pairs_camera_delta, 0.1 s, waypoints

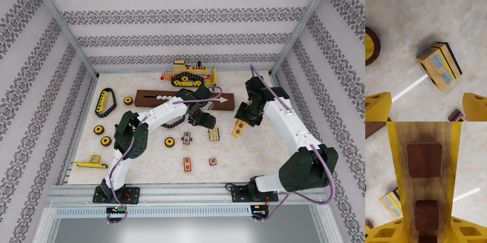R 273 -6 790, -3 31 95, 87 48 -13, 31. L 109 15 857, 45 43 78, 80 20 -57, 66. Camera 848, -1 -49 -87

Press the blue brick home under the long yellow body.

R: position x=+0 y=-12 z=-8 rotation rx=+3.5 ry=+0.1 rz=+0.0 grip=-31 | L: position x=-59 y=+22 z=-49 rotation rx=-5.0 ry=-21.3 rz=-4.0 grip=-1
